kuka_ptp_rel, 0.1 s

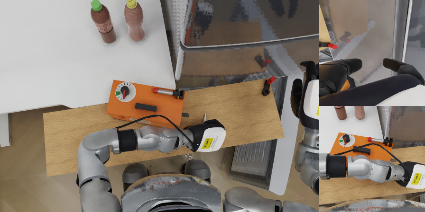R joints -22 -123 79 -26 18 12 -76, 317 -363 280, 80 -4 -60, 60 0 80, 39, tips -19 96 190, -19 148 198, -18 100 111, -38 101 108, -57 106 101. L joints -47 20 -83 -3 83 -13 -11, 208 -137 25, 32 -9 -94, -25 -97 1, 41, tips 10 94 193, 12 151 198, 12 102 112, 31 108 109, 50 113 101. Camera 117 22 891, 21 -1 -98, -5 -100 0

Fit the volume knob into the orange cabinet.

R: GRIP(46.7)
L: PTP_REL {A1 0.03, A2 0.03, A3 -0.02, A4 -0.05, A5 0.02, A6 0.03, A7 -0.04}
L: GRIP(48.6)
